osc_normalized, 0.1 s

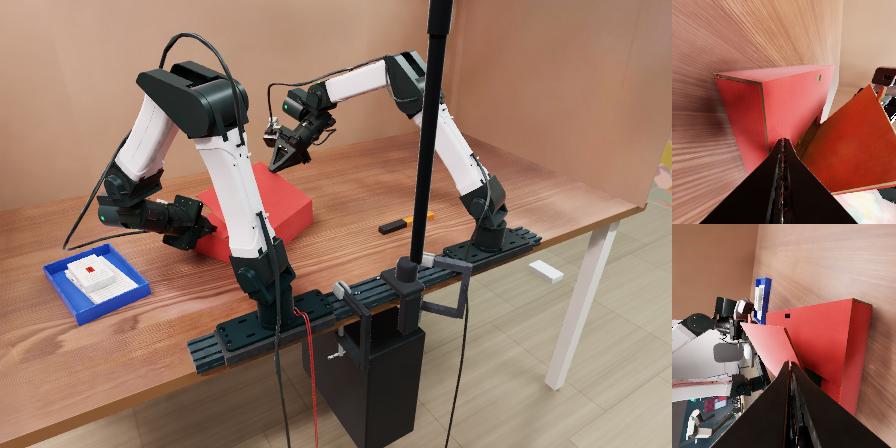R 394 88 132, -19 83 -52, 33 -44 -83, 0. L 285 280 72, 39 -73 -56, 30 -48 83, 0. Camera -592 453 565, 76 -42 -49, -48 -88 0

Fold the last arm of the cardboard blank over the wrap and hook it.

[0.002, 0.001, 0.004, 0.000, -0.004, 0.008, 1.00, 0.000, 0.000, 0.000, 0.000, 0.000, 0.000, 1.00]
